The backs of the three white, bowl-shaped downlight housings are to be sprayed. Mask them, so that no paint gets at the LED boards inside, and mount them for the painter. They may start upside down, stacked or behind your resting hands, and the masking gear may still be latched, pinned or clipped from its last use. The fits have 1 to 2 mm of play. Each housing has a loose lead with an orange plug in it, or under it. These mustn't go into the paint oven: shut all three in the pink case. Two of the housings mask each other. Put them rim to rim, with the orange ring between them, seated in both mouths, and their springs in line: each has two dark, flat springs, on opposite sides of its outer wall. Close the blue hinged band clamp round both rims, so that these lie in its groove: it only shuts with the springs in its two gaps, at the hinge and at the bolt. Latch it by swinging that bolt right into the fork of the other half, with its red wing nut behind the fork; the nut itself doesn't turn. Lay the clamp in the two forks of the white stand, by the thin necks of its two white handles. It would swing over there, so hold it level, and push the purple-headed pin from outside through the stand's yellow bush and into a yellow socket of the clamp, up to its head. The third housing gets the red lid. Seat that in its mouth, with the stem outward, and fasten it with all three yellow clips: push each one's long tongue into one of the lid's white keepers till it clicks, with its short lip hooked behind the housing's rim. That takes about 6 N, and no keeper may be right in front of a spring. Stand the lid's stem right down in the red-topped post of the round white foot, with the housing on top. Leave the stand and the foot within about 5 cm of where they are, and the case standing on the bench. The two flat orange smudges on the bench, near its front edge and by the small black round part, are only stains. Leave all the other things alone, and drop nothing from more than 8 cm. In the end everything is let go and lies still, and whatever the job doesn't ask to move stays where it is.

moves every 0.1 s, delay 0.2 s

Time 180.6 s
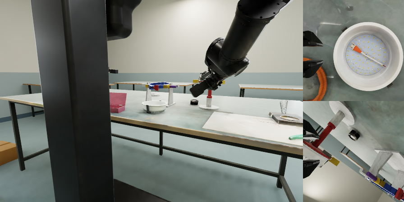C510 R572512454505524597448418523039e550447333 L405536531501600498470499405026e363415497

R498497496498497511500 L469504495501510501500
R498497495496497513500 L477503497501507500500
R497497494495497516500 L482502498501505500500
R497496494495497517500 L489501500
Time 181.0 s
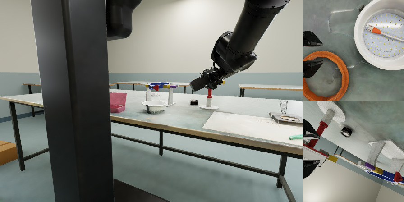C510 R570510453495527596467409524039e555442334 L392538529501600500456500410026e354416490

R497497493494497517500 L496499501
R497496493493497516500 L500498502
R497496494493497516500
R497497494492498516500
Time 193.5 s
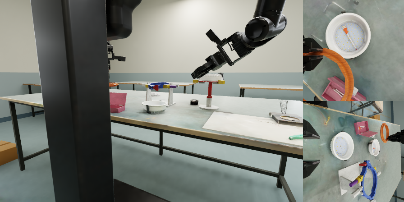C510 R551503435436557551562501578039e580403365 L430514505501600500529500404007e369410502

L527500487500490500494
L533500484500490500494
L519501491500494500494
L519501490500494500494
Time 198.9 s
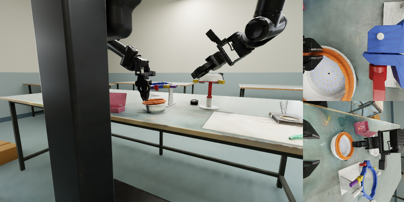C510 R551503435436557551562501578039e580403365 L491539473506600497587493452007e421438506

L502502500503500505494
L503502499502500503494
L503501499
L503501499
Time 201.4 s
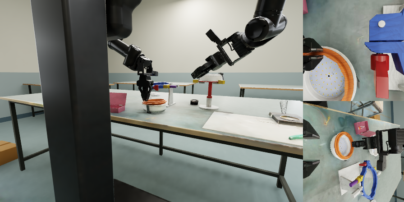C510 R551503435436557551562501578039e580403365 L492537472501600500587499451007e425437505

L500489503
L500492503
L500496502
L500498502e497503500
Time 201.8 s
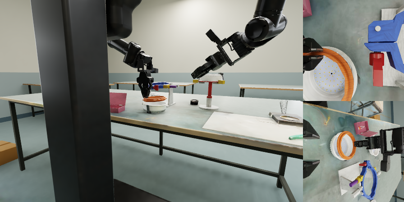C510 R551503435436557551562501578039e580403365 L492533472501600500587499451007e424436506

L500498502
hold
hold
hold
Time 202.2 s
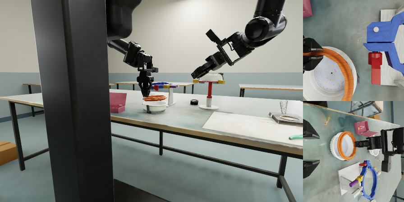C510 R551503435436557551562501578039e580403365 L492533472501600500587499451007e423436506

hold
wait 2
L500504499
L501507499499500499494
L502511499498500498494
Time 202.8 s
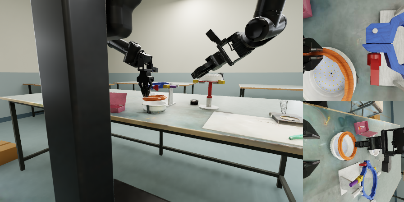C510 R551503435436557551562501578039e580403365 L492533473501600500588499452007e423437506

L502512499
L501509499500500499494
L500506499
L498506500
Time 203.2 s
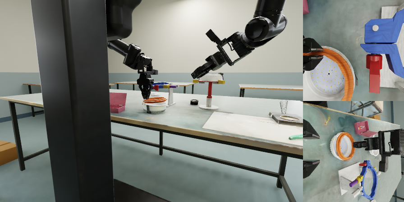C510 R551503435436557551562501578039e580403365 L492537473503600499588497452007e423438505

L498504500
L497502501
L496501502500500501494
L497501501501500503494
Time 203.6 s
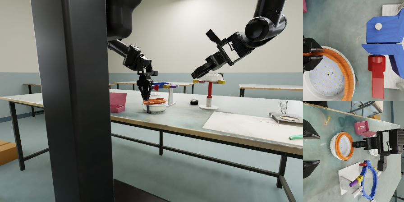C510 R551503435436557551562501578039e580403365 L492538473503600499588497452007e423439505

L499501500503500505494
L502502499503501506494
L502503499503501506494
L502502500502500504494e506507495
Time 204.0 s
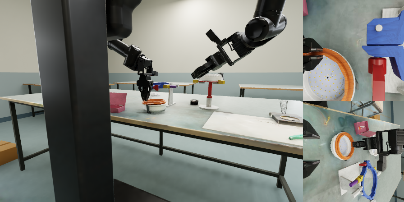C510 R551503435436557551562501578039e580403365 L491539473496600503587505451007e425440504

L502502499e502508496
L502502499
L502502499
L502501499
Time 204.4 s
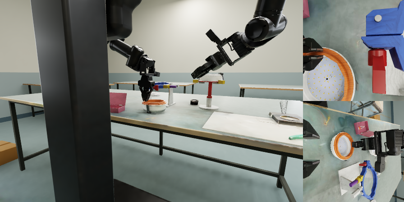C510 R551503435436557551562501578039e580403365 L491539473493600504587508452007e427441503

L502501499
L502501499
L502501499
L502501499
L502501499
L502501499
L502501499
L502501499
L502501499
L502501499
L502500499
L502498499
L502493499
L502489499
L502487500
L502486501
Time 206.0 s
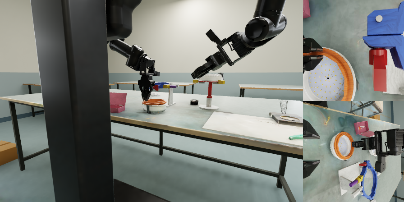C510 R551503435436557551562501578039e580403365 L491536472493600504587508451007e427440504

L501489501
L501493501
L500497501
L501498501
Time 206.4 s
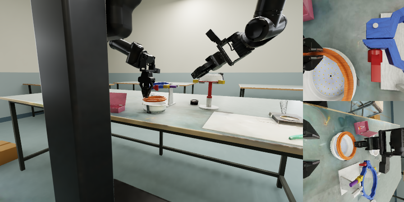C510 R551503435435557551562501578039e580403365 L492533472493600504587508451007e426439504

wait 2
L501502500499500498494
L502505500498500497494
L502510500498500496494
L501512500498500497494
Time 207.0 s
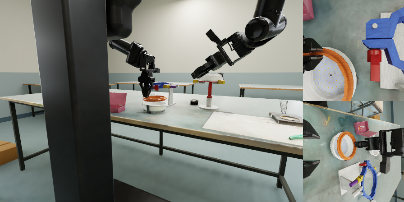C510 R551503435435557551562501578039e580403365 L492534473496600502587505451007e426439504

L498510499
L498507500
L497506501
L496504501
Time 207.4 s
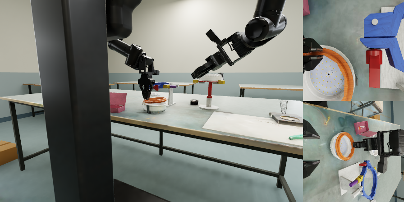C510 R551503435435557551562501578039e580403365 L492537473498600500587502451007e424440504

L495502502
L497502501501501503494
L499502500503501506494
L501502499503500506494e512506494
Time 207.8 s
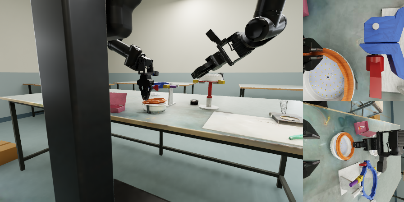C510 R551503435435557551562501578039e580403365 L491538473495600502587505451007e425441504

L502502499503500505494e511506494
L503503498502500503494
L503502498
L501502499
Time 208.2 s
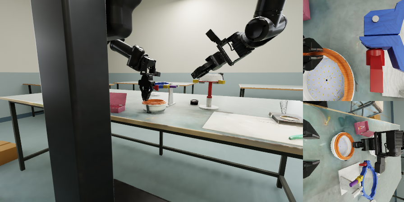C510 R551503435435557551562501578039e580403365 L492538473490599505587512451007e428442503

hold
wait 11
L500501499500500501514
L500501499500500501514
L500501499500500500512
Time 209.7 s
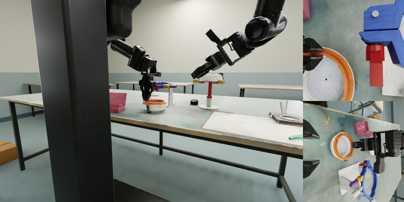C510 R551503435435557551562501578039e580403365 L492539473489599506587513452008e429442502

hold
L500501498
hold
hold
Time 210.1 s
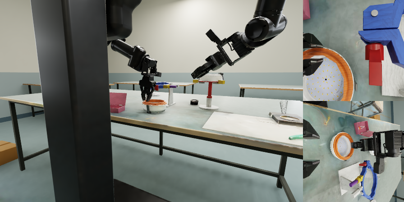C510 R551503435435557551562501578039e580403365 L492539473488599506587513452020e430441502

L501496499
L501490498
L501480500500502500500
L500473504500503500500
L493476510499509499500
L485483515499513499500
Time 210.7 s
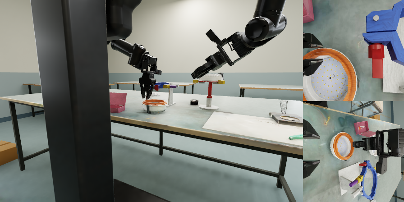C510 R551503435435557551562501578039e580403365 L492532473488599505585513449020e428438504

L479491521500516500500e486473512
L477494522499518500500e487473511
L475495525500518500500
L475496525500518499500
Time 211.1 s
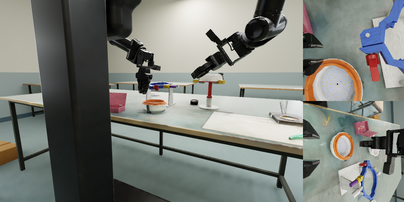C510 R551503435435557551562501578039e580403365 L484528479490599505571511431020e423430508

L475497522499518500500
L474498523499518500500
L475498524499518500500
L474498524499518500500
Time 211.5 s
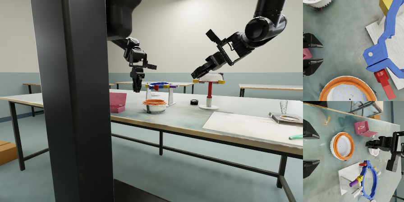C510 R551503435435557551562501578039e580403365 L475527487493600506550509414020e417423511

L475499523499518500500
L474500522499517500500
L475500522499517500500
L474500521499518500500
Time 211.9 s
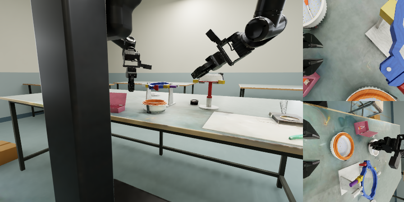C510 R551503435435557551562501578039e580403365 L464527496495600506525507403020e410418512

L475500521499518500500
L474501520499518501500
L475502520499518500500
L474502519498518500500
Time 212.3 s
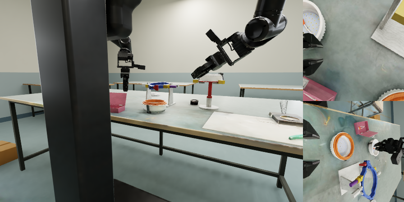C510 R551503435435557551562501578039e580403365 L454528507497600505495505400020e402414512

L473503518498517501500
L474504519499517501500
L473505519499518500500
L472505519498518500500
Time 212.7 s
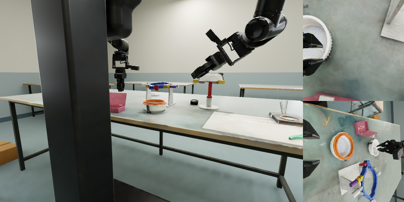C510 R551503435435557551562501578039e580403365 L445529515499600504468503405020e395409511

L471506519498517501500
L471506520499517501500
L481504513499509501500
L483504511499508501500
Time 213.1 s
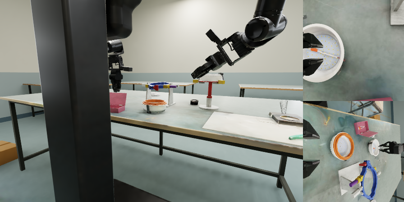C510 R551503435435557551562501578039e580403365 L436531522500600502446502416020e390406510

L485504513499512500500
L481505513500510501500
L488502508500505501500e492502498
L492504505499505500500e494504499
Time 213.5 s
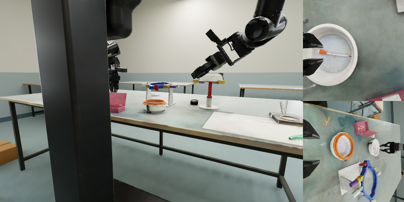C510 R551503435435557551562501578039e580403365 L430533526500600501435501424020e388405510

L494507505499507500500
L491508505500507501500
L493507503500506501500
L494505502499504501500
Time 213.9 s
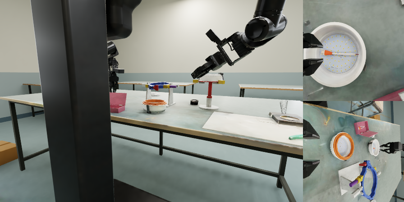C510 R551503435435557551562501578039e580403365 L428535529500600501428501431020e387406509

L496504501
L497504501500503500500
L498505500500504500500
L498506500499503500500
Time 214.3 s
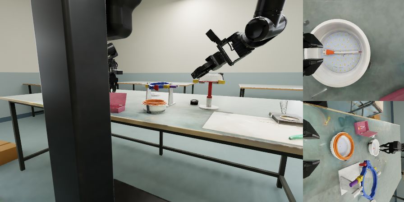C510 R551503435435557551562501578039e580403365 L427537529500600500425500434020e388407510

L498506500499503501500
L498504501
hold
hold
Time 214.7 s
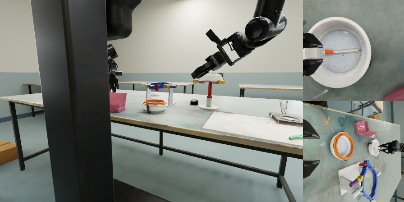C510 R551503435435557551562501578039e580403365 L427538530500600499423499436020e388408510

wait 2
L500503499
L500506499
L501512500
L502516501
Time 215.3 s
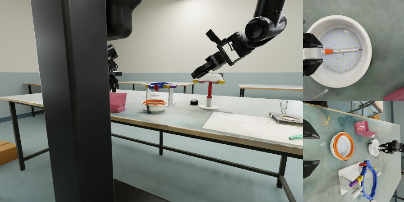C510 R551503435435557551562501578039e580403365 L426540529499600499423499436020e390410510

L501513499501500499500
L501511499
L501510500
L502509500
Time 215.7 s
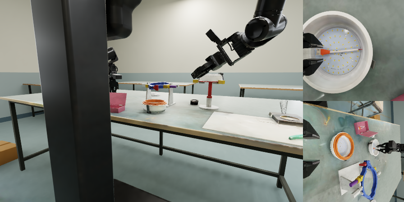C510 R551503435435557551562501578039e580403365 L427545529500600500423500436020e391413511

L502507500
L501506500
L501504500
L502504500
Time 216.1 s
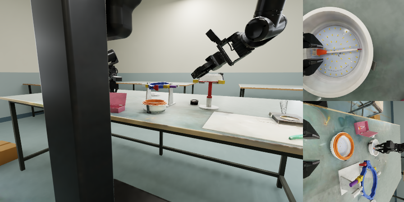C510 R551503435435557551562501578039e580403365 L427548529500600500423500437020e392415511

L502505500
L501505500
L501503500500500499480
L502501500500500499480
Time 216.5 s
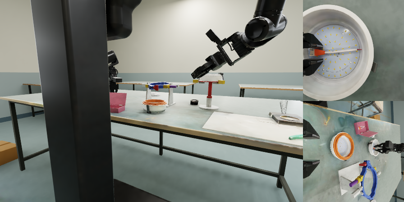C510 R551503435435557551562501578039e580403365 L427550529500600500423500437016e393416511

L501500500500500500489
L501500500500500500489
L501500500500500500489
hold
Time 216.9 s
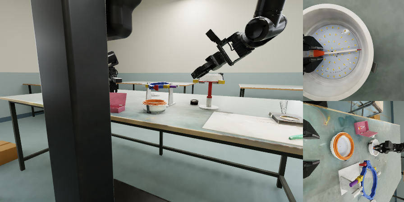C510 R551503435435557551562501578039e580403365 L427550529500600500422500437012e392415511

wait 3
L500493500
L500487500
L499470502
L499456502
L501447503
L502445501
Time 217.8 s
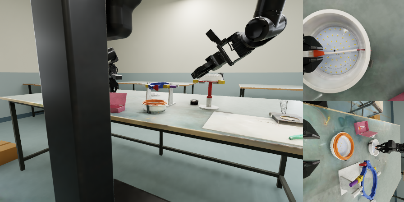C510 R551503435435557551562501578039e580403365 L427537529499600499422499437012e388407509

L502454490501497499490e472473487
L503463479501495499490e473481487
L505479467500494499490
L506488465500494499490
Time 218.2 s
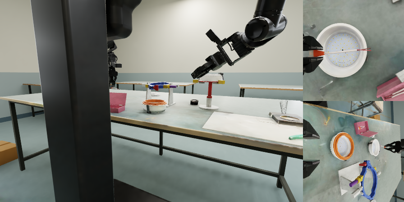C510 R551503435435557551562501578039e580403365 L427521523499600500426500433012e380398506

L505494464500494499490
L506496465500494499490
L506498463500494499490
L505500462499494499490
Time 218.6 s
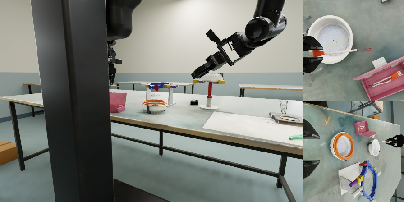C510 R551503435435557551562501578039e580403365 L429519509500600501433500426012e377398505

L505502461499494499490
L505504462499494500490
L505505462499494500490
L506507464500494499490e503530503
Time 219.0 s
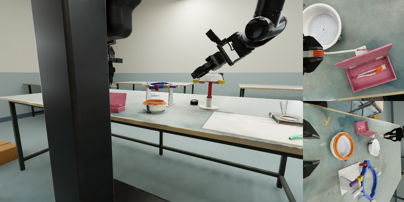C510 R551503435435557551562501578039e580403365 L430520494500600500441500419012e377404506

L506509463499494499490e505534503
L505510462499494499490
L505517467499494500490
L504523470499493500490
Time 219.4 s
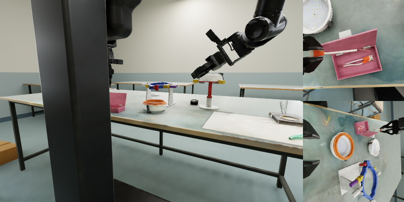C510 R551503435435557551562501578039e580403365 L431524481500600501449501414012e380415507

L502521479500494500490
L500521487499496500490
L501521495499496500490
L499519498500496500490
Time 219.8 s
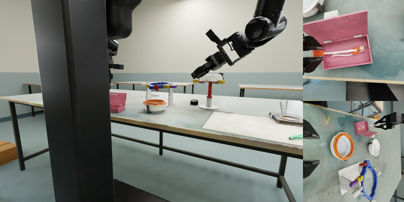C510 R551503435435557551562501578039e580403365 L432532473500600500455500411012e384425507

L499516498500497500490
L499513499500498500490
L499510500500498501490
L499508500
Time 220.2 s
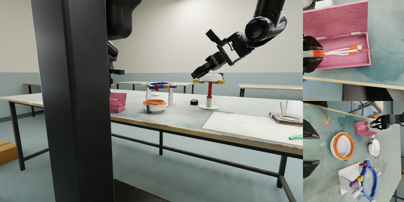C510 R551503435435557551562501578039e580403365 L432538473500600500459500409012e385429507

L500506500501499500490
L500505501
L500505500500499500490
L500506500
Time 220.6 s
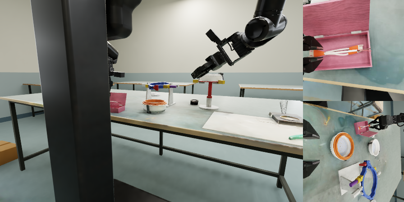C510 R551503435435557551562501578039e580403365 L432540473500600500460500408012e386431507

L500506500500499500490
L500504500
hold
hold
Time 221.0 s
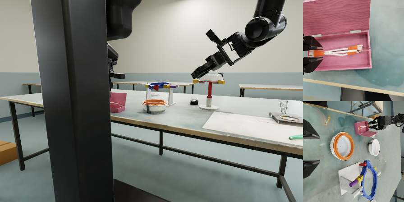C510 R551503435435557551562501578039e580403365 L432542472500600500461500408013e387432506

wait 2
L500502501
L499504501
L499508500
L498509499
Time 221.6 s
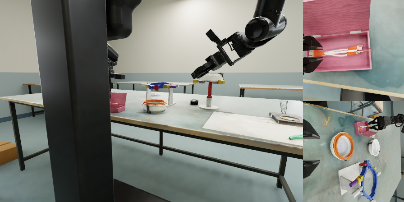C510 R551503435435557551562501578039e580403365 L432543473500600501461501408013e387432506

L498508498
L498507498499499500490
L499504499
L498504500
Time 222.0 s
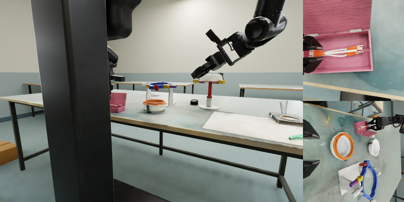C510 R551503435435557551562501578039e580403365 L432546473500600500462500408013e387434506

L499504500
L498505499
L499505499
L499504499
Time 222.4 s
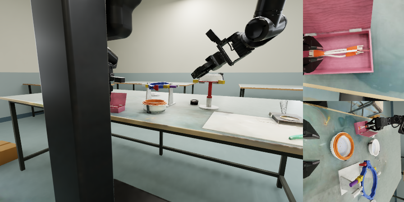C510 R551503435435557551562501578039e580403365 L432548473501600500462500407013e388434506

L499502499
L499501499500500500514
L499500499500500500507
L499500500500500500505
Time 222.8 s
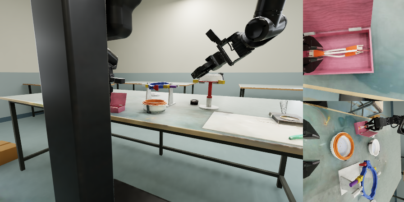C510 R551503435435557551562501578039e580403365 L432549473500600500462500408013e388435506

hold
hold
hold
hold
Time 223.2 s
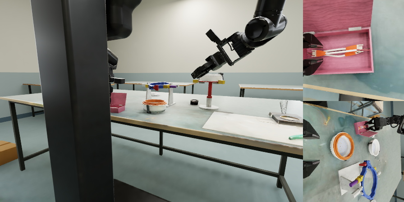C510 R551503435435557551562501578039e580403365 L432549473500600500462500408020e387434506

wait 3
L500495500
L500491500
L501478501
L502467502
L504458504501499499481
L504453506501498499481
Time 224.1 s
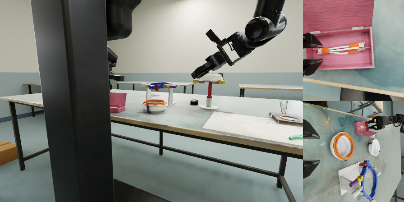C510 R551503435435557551562501578039e580403365 L431541472500600499462499407020e385431506

L509457517501498499489
L512463528502498498500
L514478536502498499500
L513491536501498499500
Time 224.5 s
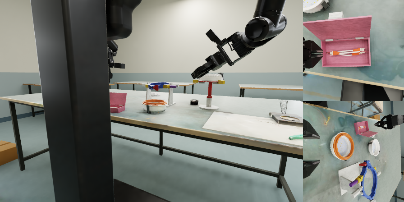C510 R551503435435557551562501578039e580403365 L433524478500600499465499406000e381421507

L512497534
L506498519
L504503515501498500500
L504508514
